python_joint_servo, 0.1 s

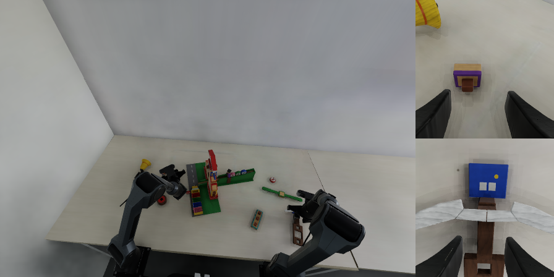R joints -36 105 -52 1 43 -25, 238 -467 46, -1 1 -100, -24 -97 0, 38. L joints -31 126 -52 -80 -54 19, 413 249 47, 66 53 -53, 63 -78 1, 50. Camera -93 -7 906, 69 4 -72, 10 -99 3
right.servo_j([-0.628, 1.828, -0.907, 0.021, 0.747, -0.434])
right.gripper.move(0.038)
left.servo_j([-0.536, 2.193, -0.902, -1.398, -0.943, 0.323])
left.gripper.move(0.050)

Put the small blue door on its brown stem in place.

right.servo_j([-0.628, 1.827, -0.907, 0.021, 0.747, -0.434])
left.servo_j([-0.527, 2.225, -0.905, -1.397, -0.978, 0.297])
left.gripper.move(0.051)
